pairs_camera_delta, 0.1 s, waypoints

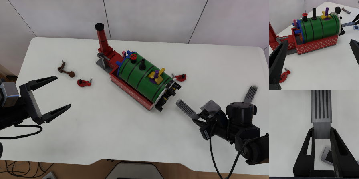R 240 111 665, -43 -17 88, 76 -59 26, 25. L -213 10 489, 84 -43 33, 53 78 -33, 97. Camera 729, 0 -39 -92

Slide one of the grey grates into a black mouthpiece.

R: position x=-11 y=+4 z=-5 rotation rx=+0.5 ry=-1.6 rz=-3.1 grip=-25 | L: position x=+0 y=+0 z=+0 rotation rx=+0.1 ry=+0.0 rz=+0.0 grip=+1
